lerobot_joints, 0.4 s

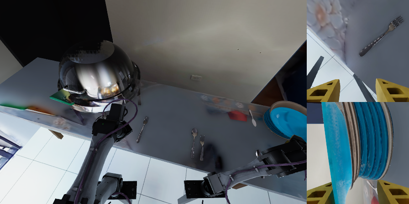R joints -79 126 75 30 -41 73, 220 -755 107, 79 -55 -27, -25 11 -96, 37. L joints -9 60 61 -67 0 -46, 225 193 191, 40 -6 -91, 53 -80 29, 36. Camera -115 68 850, 63 -3 -77, -2 -100 3
{"right_j1.pos": -78.7, "right_j2.pos": 125.6, "right_j3.pos": 74.6, "right_j4.pos": 29.9, "right_j5.pos": -41.4, "right_j6.pos": 72.6, "right_grip.pos": 40, "left_j1.pos": -9.3, "left_j2.pos": 59.7, "left_j3.pos": 60.8, "left_j4.pos": -66.8, "left_j5.pos": -0.3, "left_j6.pos": -45.5, "left_grip.pos": 38}

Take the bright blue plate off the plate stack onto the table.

{"right_j1.pos": -79.0, "right_j2.pos": 124.6, "right_j3.pos": 74.4, "right_j4.pos": 29.6, "right_j5.pos": -41.8, "right_j6.pos": 72.6, "right_grip.pos": 39, "left_j1.pos": -9.3, "left_j2.pos": 59.7, "left_j3.pos": 60.8, "left_j4.pos": -66.8, "left_j5.pos": -0.3, "left_j6.pos": -45.5, "left_grip.pos": 39}
